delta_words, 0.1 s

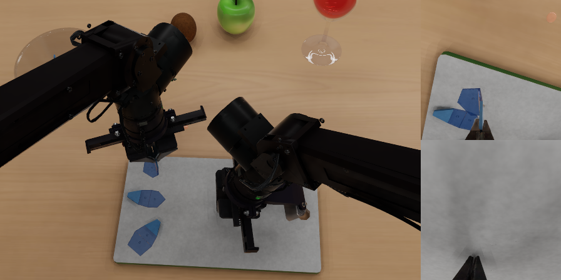R -9 698 260, -36 93 1, 9 5 -99, 0. L -111 654 331, 0 100 -1, 96 1 28, 1. Camera 722, -3 88 48, 100 4 0

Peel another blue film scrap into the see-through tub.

R right 3 down 14 tipright 2 L up 2 near 2 cw 1 close 1
